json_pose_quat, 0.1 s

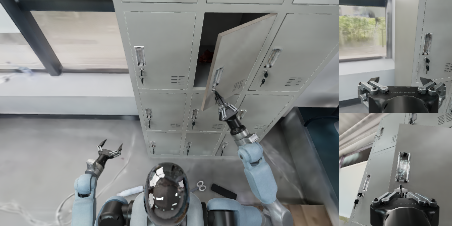R 456 -208 1115, 70 52 49, 53 -84 12, 5. L 418 330 708, 93 -25 -28, -26 -97 0, 104. Camera -101 -7 1778, 56 1 -83, 2 -100 0
{"right": {"position": [0.456, -0.208, 1.115], "rotation": [0.212, -0.466, -0.191, -0.838], "gripper": 0.005}, "left": {"position": [0.418, 0.330, 0.708], "rotation": [0.078, 0.795, -0.103, 0.593], "gripper": 0.104}}

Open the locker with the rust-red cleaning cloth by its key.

{"right": {"position": [0.447, -0.222, 1.115], "rotation": [0.238, -0.459, -0.205, -0.831], "gripper": 0.000}}
